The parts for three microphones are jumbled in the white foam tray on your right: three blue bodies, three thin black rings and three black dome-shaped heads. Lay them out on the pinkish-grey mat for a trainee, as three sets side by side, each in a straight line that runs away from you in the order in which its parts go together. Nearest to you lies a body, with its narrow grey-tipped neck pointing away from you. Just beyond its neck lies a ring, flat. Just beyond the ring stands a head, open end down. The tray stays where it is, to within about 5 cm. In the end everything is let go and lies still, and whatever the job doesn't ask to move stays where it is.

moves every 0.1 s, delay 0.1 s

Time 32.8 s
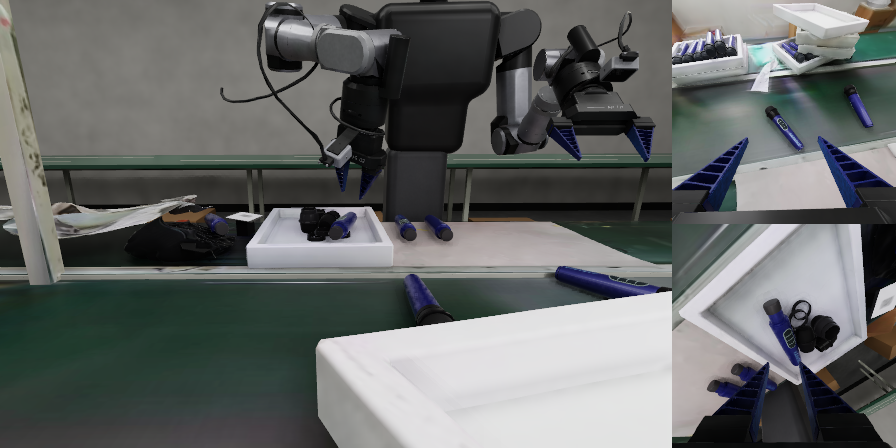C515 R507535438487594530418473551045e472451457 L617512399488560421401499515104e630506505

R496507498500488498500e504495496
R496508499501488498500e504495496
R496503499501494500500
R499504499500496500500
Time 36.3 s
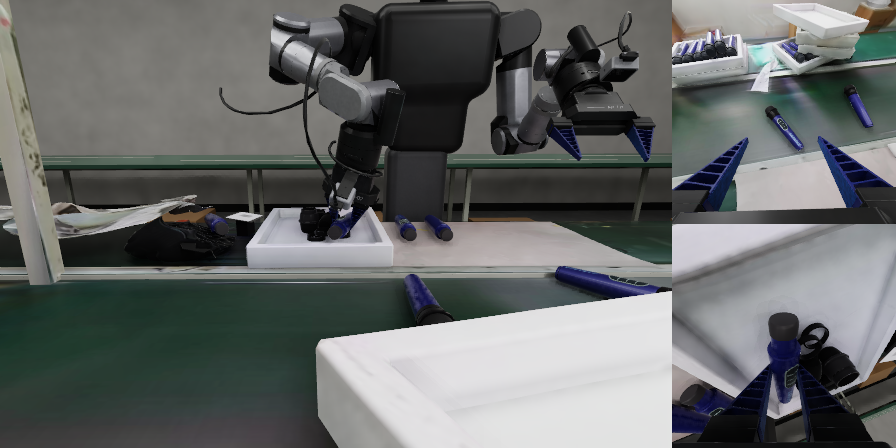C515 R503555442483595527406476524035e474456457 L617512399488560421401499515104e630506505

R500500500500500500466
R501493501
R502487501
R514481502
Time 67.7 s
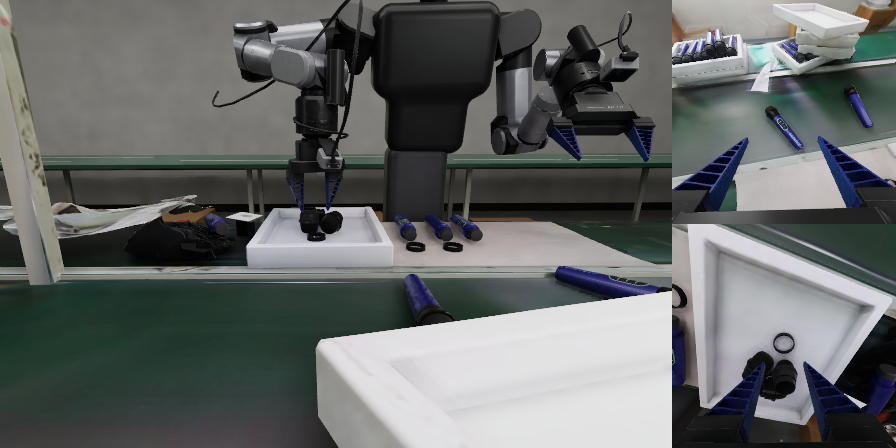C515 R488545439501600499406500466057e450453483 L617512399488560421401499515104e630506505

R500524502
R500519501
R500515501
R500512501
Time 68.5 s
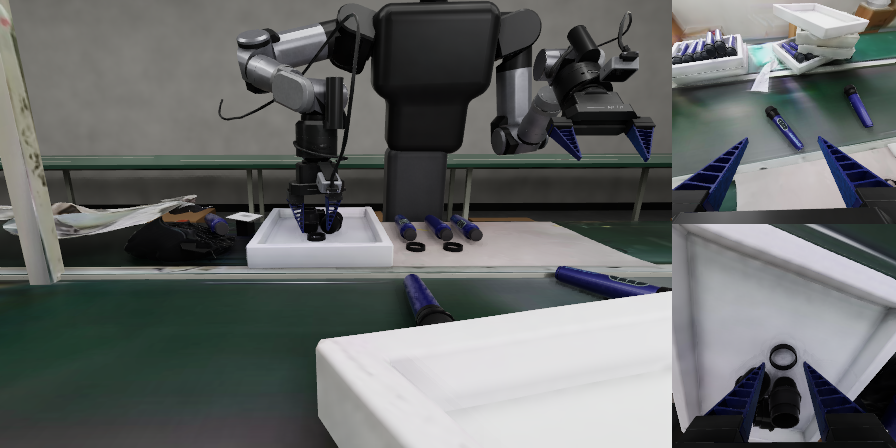C515 R488557440501600499406501467057e452459482 L617512399488560421401499515104e630506505

R501507501
R501507501
R501505500
R500503501
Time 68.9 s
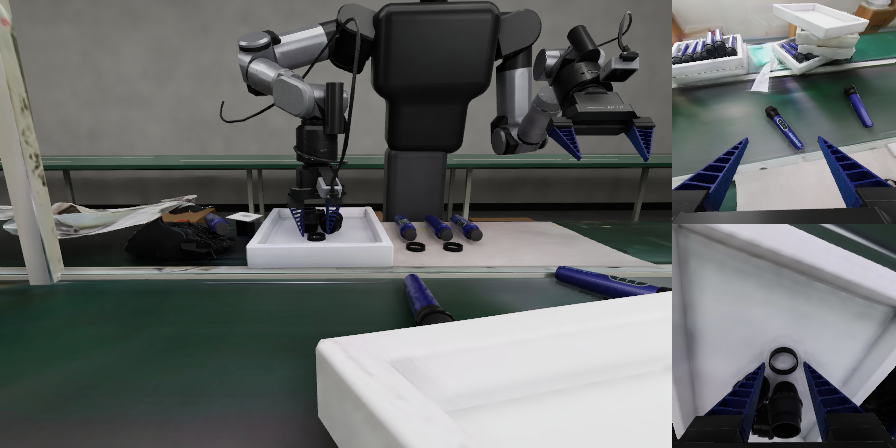C515 R488559440501600499406501467057e452460482 L617512399488560421401499515104e630506505

hold
hold
hold
R500501500500500500460
R500501500501500500460
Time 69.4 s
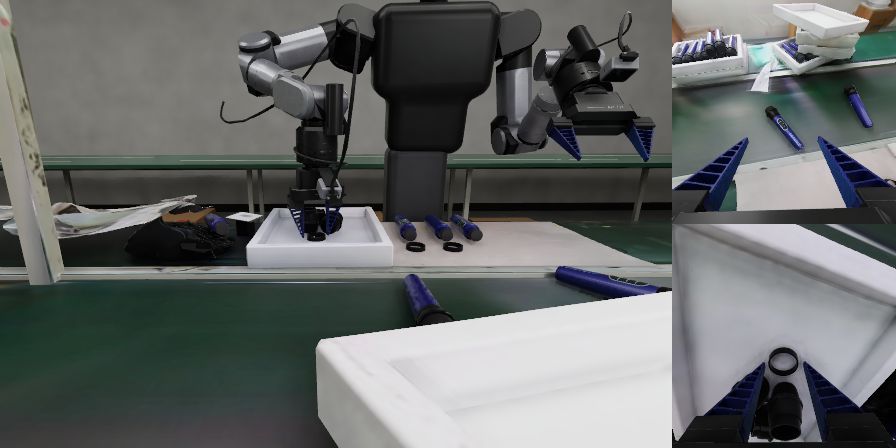C515 R488559440501600499406500467050e452460482 L617512399488560421401499515104e630506505

R500501500501500500460
R501500500500500500461
R501500500500500500461
R501500500500500500461
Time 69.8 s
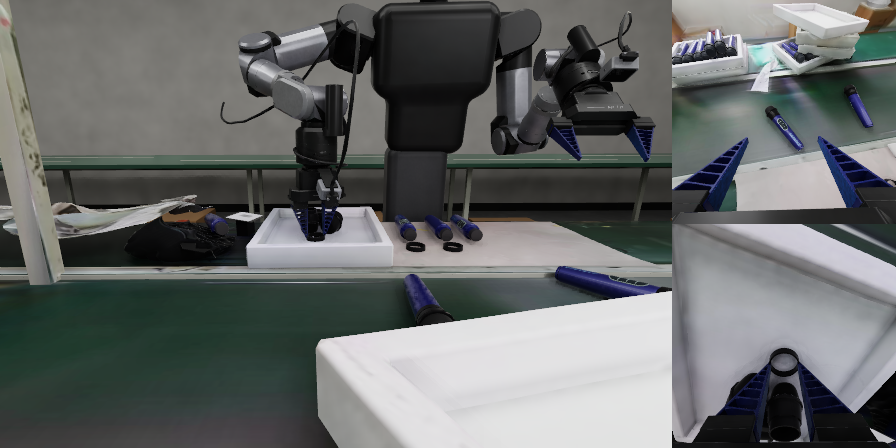C515 R488560440501600500406501467040e453460482 L617512399488560421401499515104e630506505

R501493500
R501486500
R507475497
R515470497
R526476496
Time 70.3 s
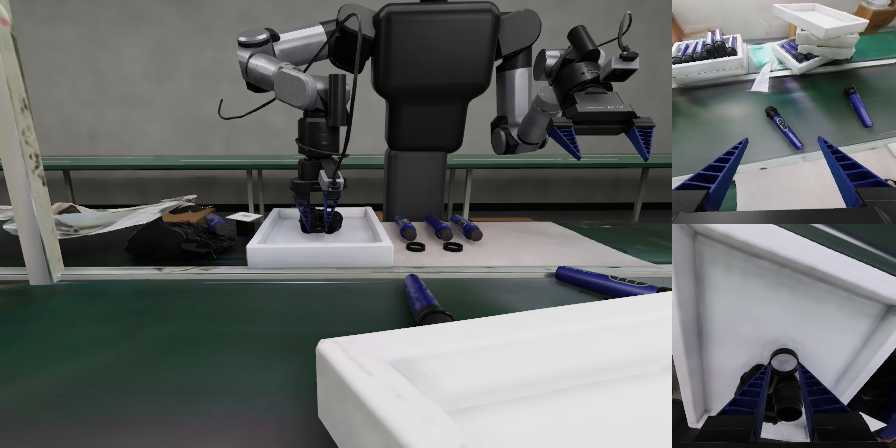C515 R490553440501600500405501467040e452458481 L617512399488560421401499515104e630506505

R532485496
R537488496499498499490
R522493498
R522497498499497499490
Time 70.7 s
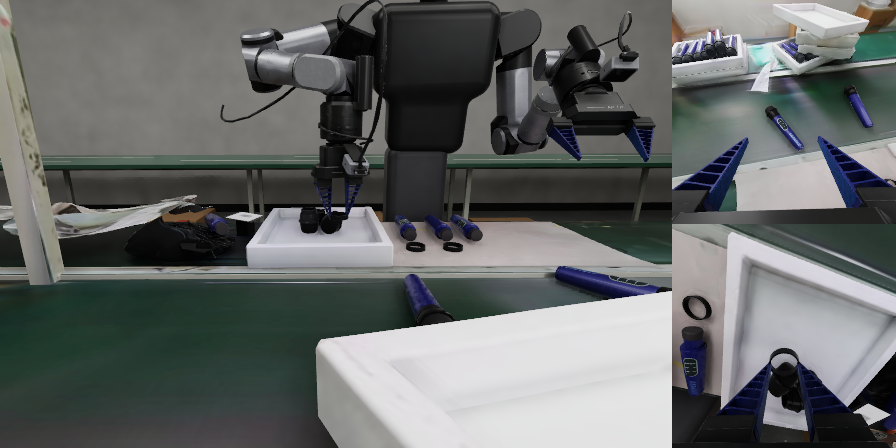C515 R502547439502600499406501467040e456459476 L617512399488560421401499515104e630506505

R529498498498496499490
R538497497497495499490e518517488
R524498499499497500490e513513492
R526499499499497498490
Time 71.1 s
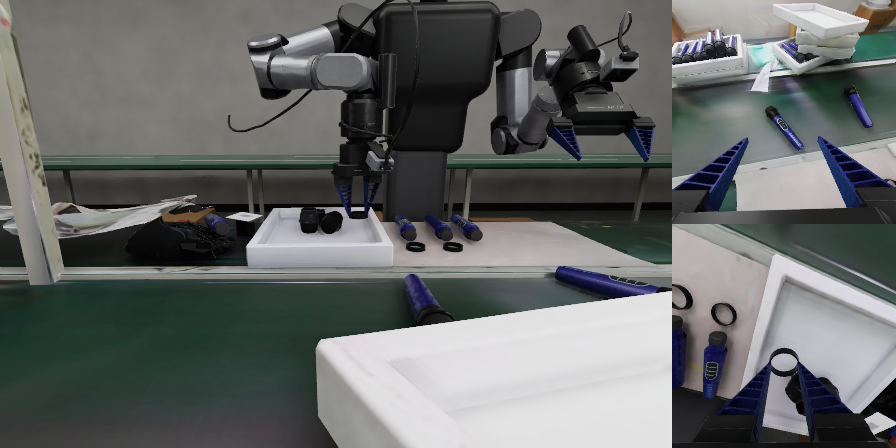C515 R513546438503600497408501462040e461464472 L617512399488560421401499515104e630506505

R530500497498496499490
R537500497498495499490
R523500498498497499490
R522501498498497499490
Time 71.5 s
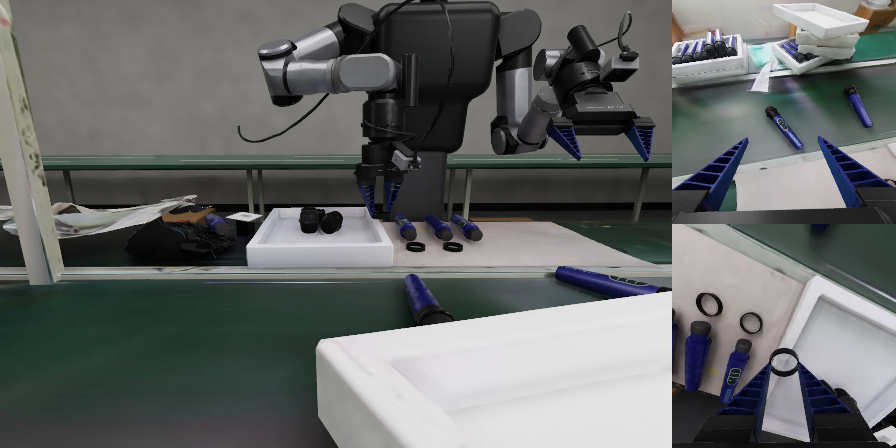C515 R525547438505600495410502457040e468468467 L617512399488560421401499515104e630506505

R530502498498496499490
R538502498498495499490
R523501497498497500490
R522502498498497499490
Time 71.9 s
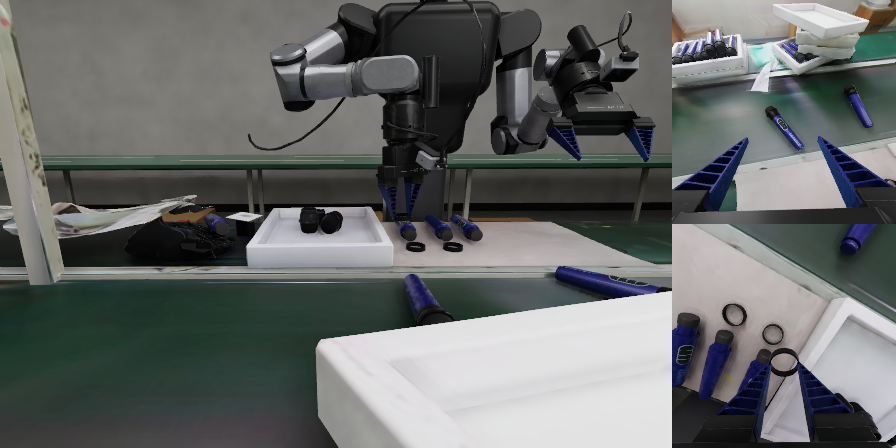C515 R537547437507599493412503452040e476471464 L617512399488560421401499515104e630506505

R529503497498497499490
R537503498498496499490
R523502497498497500490
R522503498498497500490
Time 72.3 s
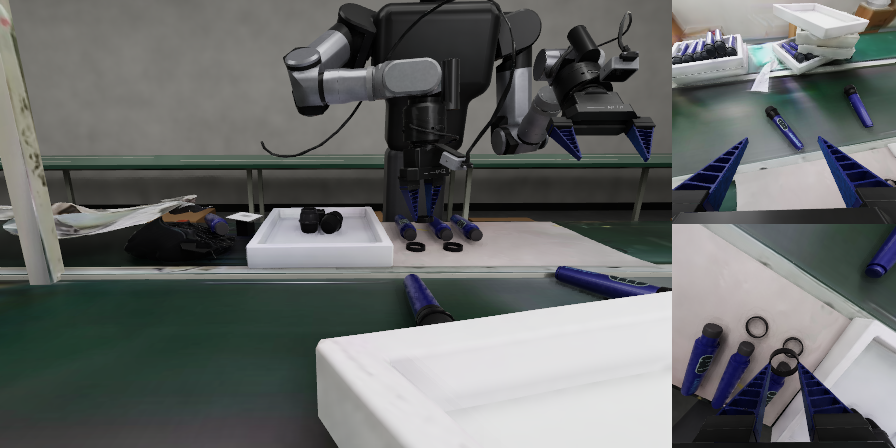C515 R549549436509599490415503447040e485474460 L617512399488560421401499515104e630506505

R529504497498496499490
R537504498498495499490
R523503497498497500490
R523504498498497499490
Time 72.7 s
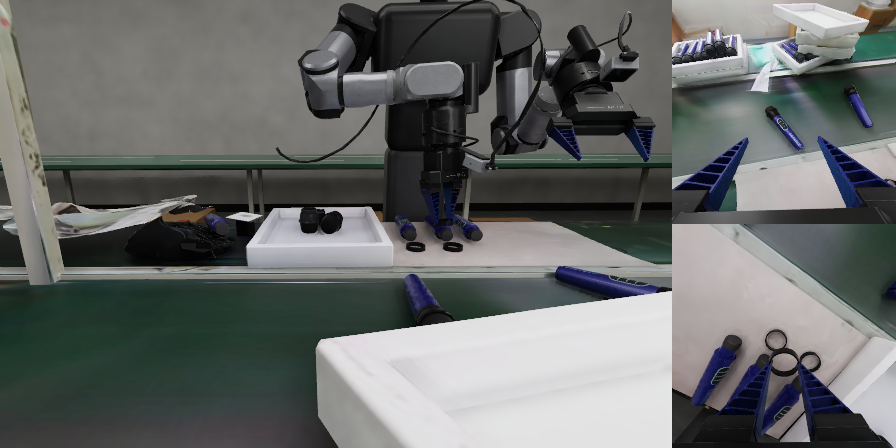C515 R560550436511599488418502443040e494475458 L617512399488560421401499515104e630506505

R529506496497497499490
R537506498497495499490
R522504498498497500490
R519506498498498500490
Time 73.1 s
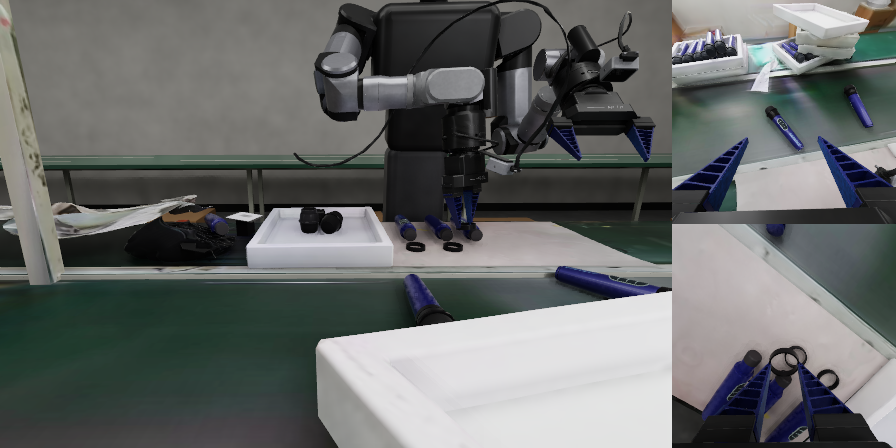C515 R572552435513598486421502439040e504477457 L617512399488560421401499515104e630506505

R521509497498497500490
R523508499499497500490
R516507497499498500490
R510504498
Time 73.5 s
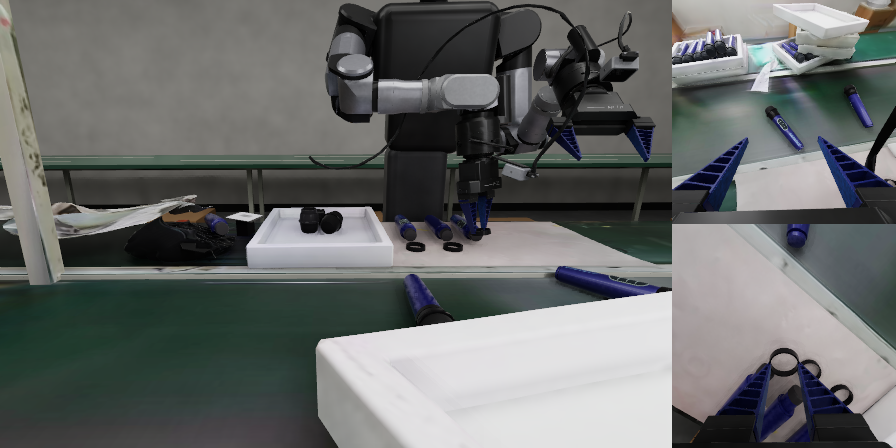C515 R580556435514598484423501436040e511477458 L617512399488560421401499515104e630506505

R503506498
R501508498
R500509500
R500508501e501496497
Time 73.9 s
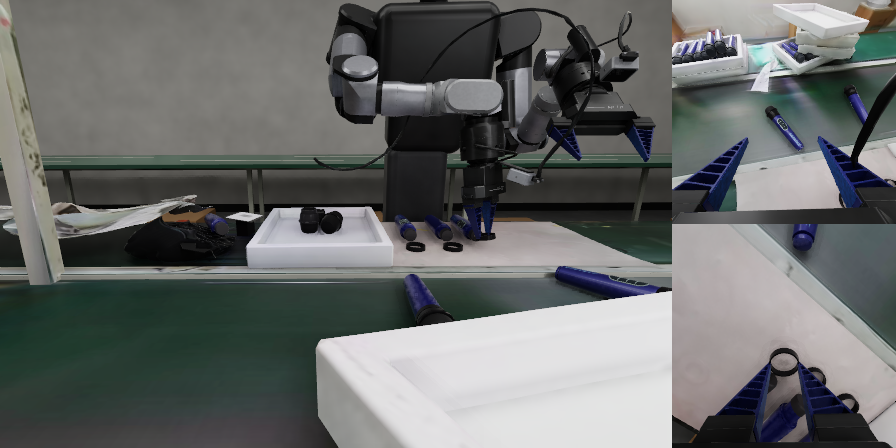C515 R582558434514598484424501435040e513478458 L617512399488560421401499515104e630506505

R500507501e501495496
R498505498
R498505498
R499506499
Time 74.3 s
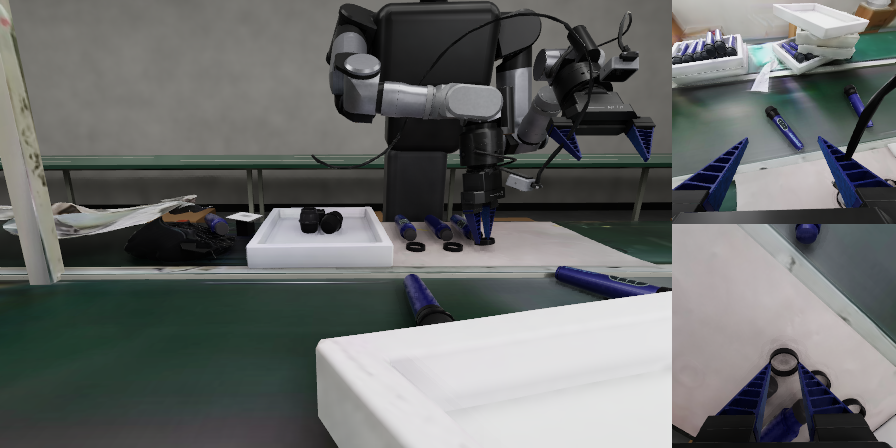C515 R582561435514598484424501435040e514477458 L617512399488560421401499515104e630506505

R500504500
hold
hold
hold
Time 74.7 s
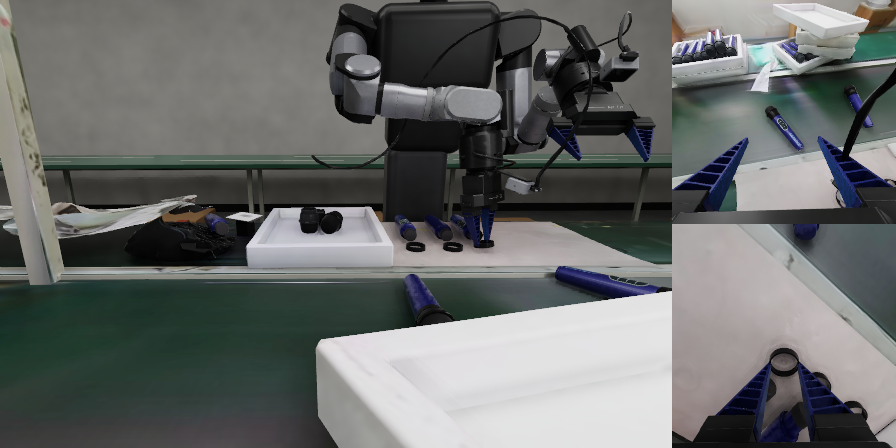C515 R582562434514598484424500435040e514478458 L617512399488560421401499515104e630506505

R501500500499500500514
R501499500499500500513
R499493502501501500511
R497487502
R485481501506507502500
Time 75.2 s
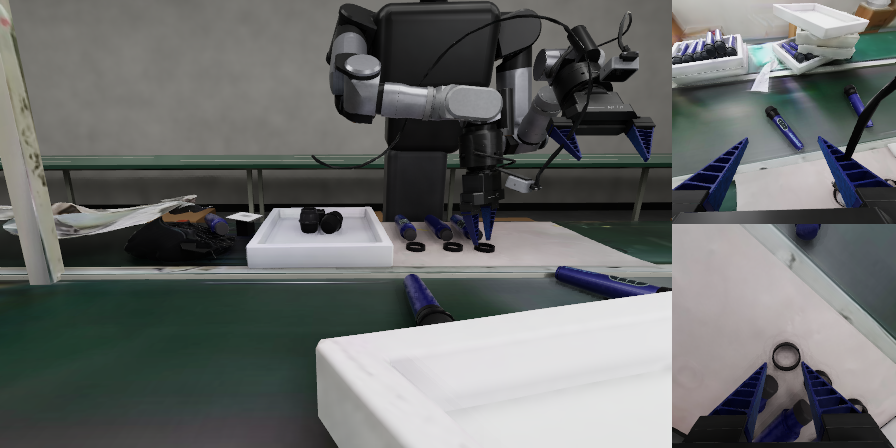C515 R582561435514598484424501436052e513477457 L617512399488560421401499515104e630506505

R475478503511512504500
R469480501511514506500e488487491
R468484502511514506500e488488492
R465488502511513507500
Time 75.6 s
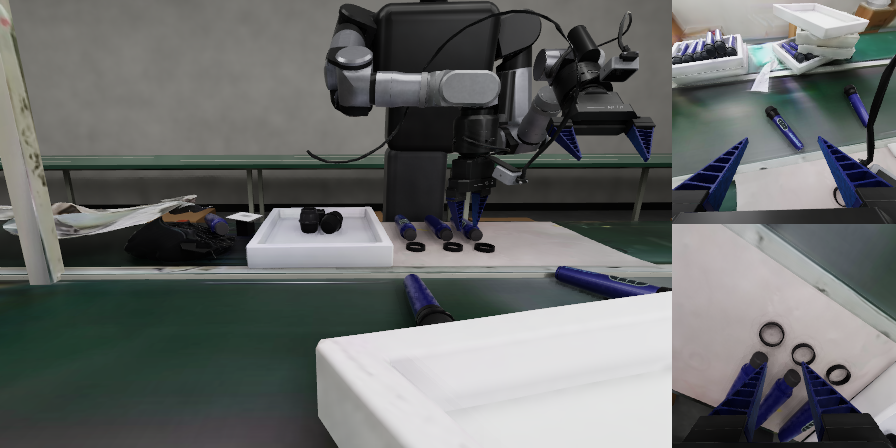C515 R572554437506600498414504449052e509473455 L617512399488560421401499515104e630506505

R464489502511514507500
R464490503510514507500
R464491503510514508500
R464492505510514509500
